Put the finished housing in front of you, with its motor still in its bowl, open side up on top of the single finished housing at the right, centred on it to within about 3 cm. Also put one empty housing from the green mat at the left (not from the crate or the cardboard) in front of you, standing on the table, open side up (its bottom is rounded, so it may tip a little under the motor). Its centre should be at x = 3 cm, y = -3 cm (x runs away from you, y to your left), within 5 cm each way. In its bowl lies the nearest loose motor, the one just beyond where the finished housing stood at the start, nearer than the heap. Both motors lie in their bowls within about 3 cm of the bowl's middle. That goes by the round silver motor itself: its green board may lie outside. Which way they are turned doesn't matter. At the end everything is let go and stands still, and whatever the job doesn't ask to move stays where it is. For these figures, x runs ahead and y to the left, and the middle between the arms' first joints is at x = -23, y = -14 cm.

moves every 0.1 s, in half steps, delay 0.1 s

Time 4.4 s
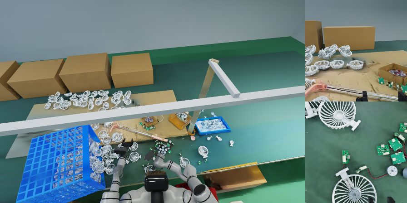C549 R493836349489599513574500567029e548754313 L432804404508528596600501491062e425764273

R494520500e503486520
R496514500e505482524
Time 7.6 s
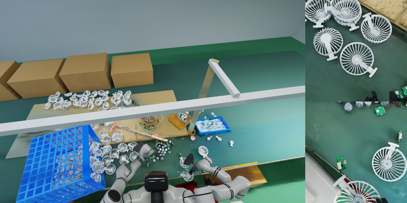C549 R569823338488599511567500574003e611727289 L468825366482596520574500567028e446751313

R494498500
R494498500
hold
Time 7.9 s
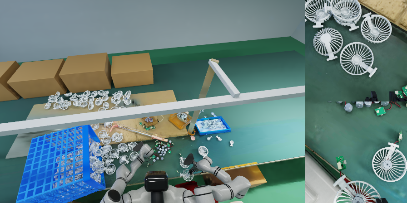C549 R569823338488599512567500574003e611727289 L468825366482596520574500567028e446751313

hold
hold
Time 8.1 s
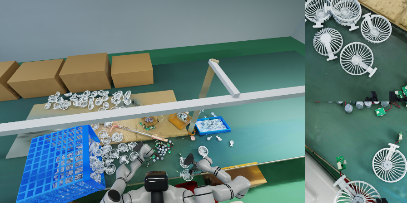C549 R568823338487598512568500574003e611727289 L468825366482596520574500567028e446751313

hold
R501500518 L485504515504498504500
R502500534 L469508530508498508500
R502500574 L439516555517500515500
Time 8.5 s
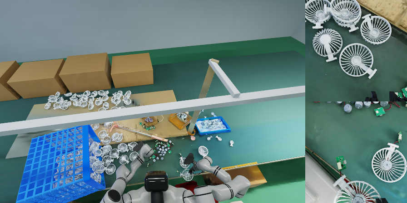C549 R569823341488599512568500573003e611727292 L465825369480595523574500567028e446751313

R497500598 L420522572521500521500e473486517
R494498610 L427536562515498515500e477482521
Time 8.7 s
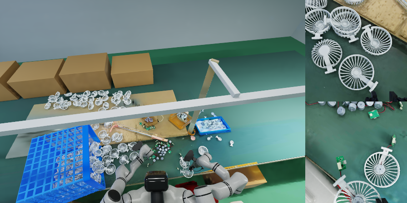C549 R571824350488599511568500573003e608727298 L458828375473592530574500567028e444750314

R489502603 L447542553508498506500
R490520575 L475542529
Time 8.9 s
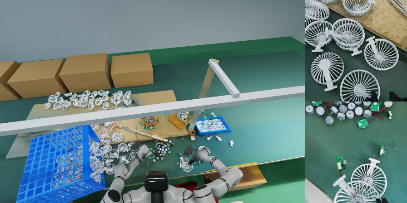C549 R571824361488599512568500573003e604728305 L452833381470590532573500568028e442749316

R486536549 L493540512
R489540519 L504528504
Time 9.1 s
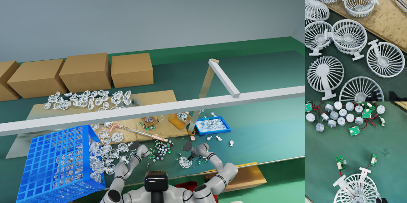C549 R571828366488599512568500573003e601730309 L450837382470590532573500568028e443748316

R490534509 L504518502e505490510
R494524502 L504508502500502500471e501486514
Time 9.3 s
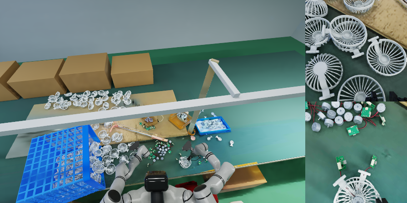C549 R570831367487599512568500573003e599732310 L451839382470590533573500568028e444748317

R494518500 L500502504500500500471
R494508502500500500518 L496498506500500502483
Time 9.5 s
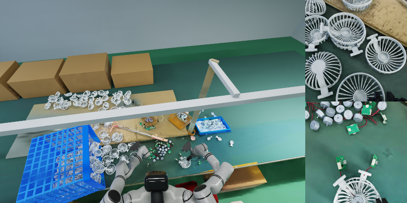C549 R570833367487598512568500573003e598733310 L451840382470590532573500568004e444747318

R496504500500500500518
R496502502500500500514
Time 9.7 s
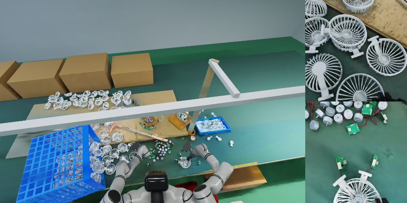C549 R570833367488599512568500573017e598733310 L450839382470590532573500568004e444746318

hold
R498490500 L502490500
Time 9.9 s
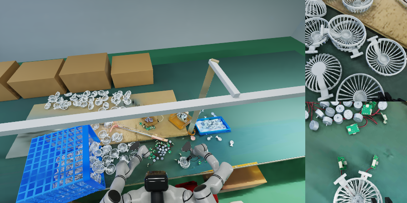C549 R570833367488599512568500573019e598733310 L451839382470590532574500568004e444746318

R498476500 L502482500
R500448502507484512500 L496458500e467484516
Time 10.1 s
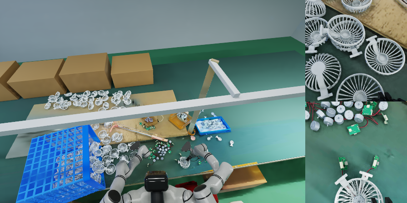C549 R569831367487599512568500573019e599732310 L452838382470590533574500567004e443746318

R500428502513470523500e540480458 L492438500e459478520
R510430497518460537540e537490448 L488438505
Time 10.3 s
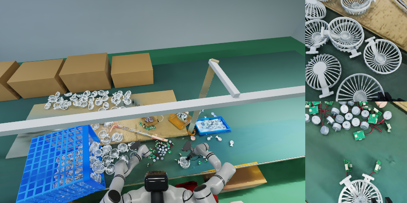C549 R568823368477596515558501581019e602731307 L452832382471590532574500567004e440744320

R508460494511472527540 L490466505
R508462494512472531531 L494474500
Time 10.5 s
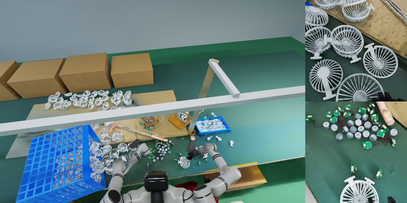C549 R569819367465592516548503588051e605730303 L451828382470590533574500567000e438743321

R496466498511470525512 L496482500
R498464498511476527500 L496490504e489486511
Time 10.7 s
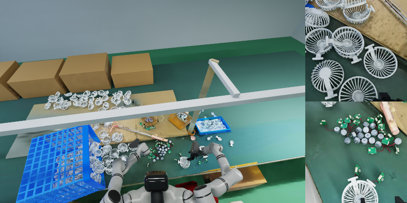C549 R569815367454588516536502593061e605730303 L451826382470590532574500567000e437742321

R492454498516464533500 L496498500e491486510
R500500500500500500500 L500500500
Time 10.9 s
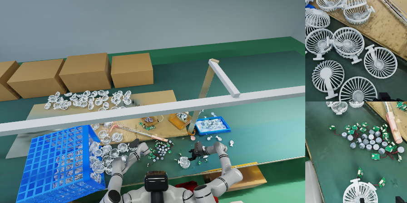C549 R570811366443581514523500597061e604730304 L451826382470590532574501567000e437742322

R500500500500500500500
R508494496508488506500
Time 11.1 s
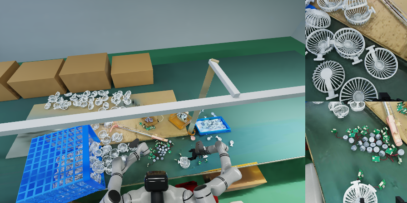C549 R569812367445582514523499597061e604729305 L451826382470590532574501568000e437741322

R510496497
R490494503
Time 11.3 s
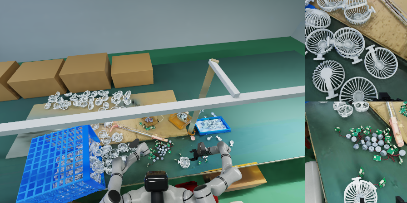C549 R571811366444582514524500597061e604729305 L451826382470590532574501568000e437741322

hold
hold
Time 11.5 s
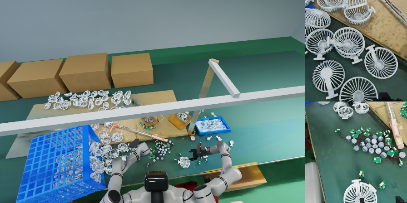C549 R570811366444581514523499597061e604729305 L451826382470590532574501568000e437741322

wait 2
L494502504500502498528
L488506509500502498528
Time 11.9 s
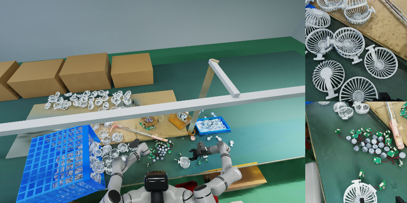C549 R570811367444581514524499597061e604729305 L452826382471590533574500567005e436741322

L486528505500500500522
L492548500500498500505
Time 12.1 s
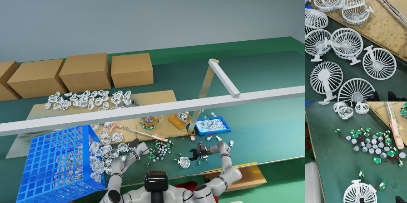C549 R570811367444581514524499597061e604729305 L450828383471590533574499567026e436742322

L500554496
L502550496
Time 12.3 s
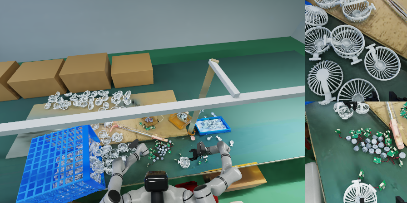C549 R570811367444581514523499597061e604729305 L450834383471590533574499567027e438743321

L500536498
L502524498e514494505
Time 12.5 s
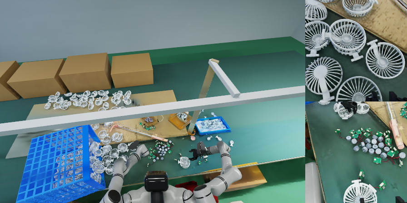C549 R570811367444581514524499597061e604729305 L450838383471590532574499568027e440744321

L500510500500502500472e506490508
L498502502498500500472
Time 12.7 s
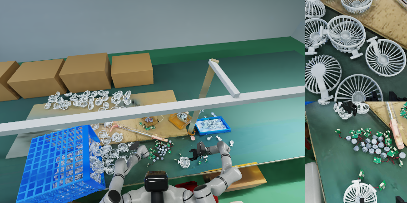C549 R570811367444581514524499597061e604729305 L451839382471590533574499567016e441743321

L494498504500498502484
hold
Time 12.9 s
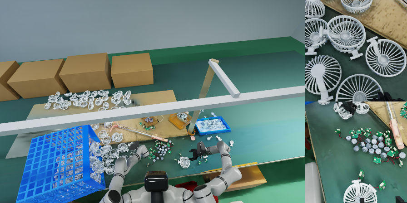C549 R570811367444581514524499597061e604729305 L450839383471590532574500567004e441743321

hold
hold
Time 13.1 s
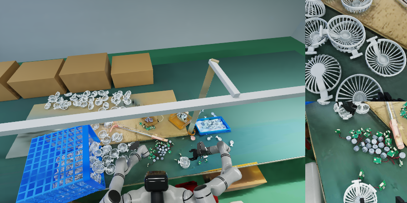C549 R570811366444581514524499597061e604729305 L450839383471590532574500567004e441743321

L496490500
L498482500
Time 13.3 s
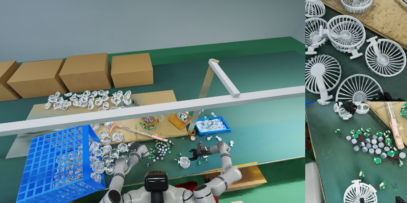C549 R570811366444581514524499597061e604729305 L450838383471590533574500567004e441742321

L496458500
L496440498
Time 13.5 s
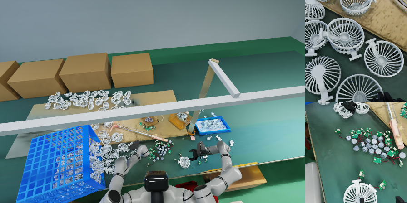C549 R570811366444581514524499597061e604729305 L451835383471590533575500567004e439741322

L492442500
L490452501
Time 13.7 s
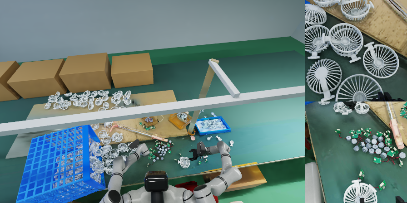C549 R570811366444581514524499597061e604729305 L451829383471590533574500567004e436740323

L494474500
L496490502
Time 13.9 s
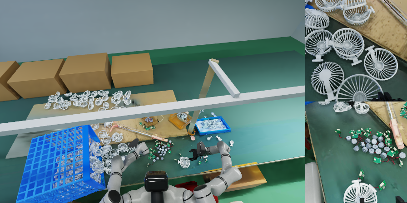C549 R570811366444581514524499597061e604729305 L450826383470590533574500567004e435739324

hold
hold
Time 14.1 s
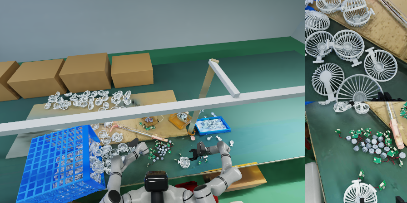C549 R570811366444581514524499597061e604729305 L450825383470590533574500567004e435739324

hold
L509502484500504500496
L520502469500510500496
L539508436498522500496
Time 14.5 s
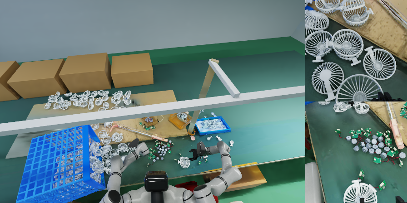C549 R570811366444581514524499597061e604729305 L453825380472590534577500564004e433740323

L552510413498530500496
L563514393498536500496
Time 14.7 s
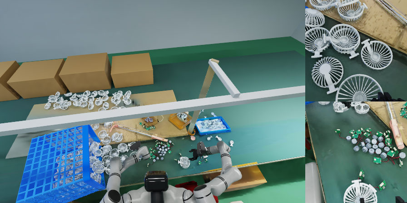C549 R570811366444581514524499597061e604729305 L458826372476590537583500555004e431742321

L568514386500540500496
L568516390498526498496
